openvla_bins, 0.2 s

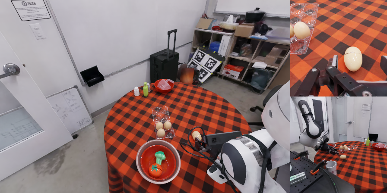R 293 208 653, -7 -16 98, 99 -9 6, 70. Camera 674, -5 -78 -63

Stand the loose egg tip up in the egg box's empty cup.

128 129 128 128 128 128 214
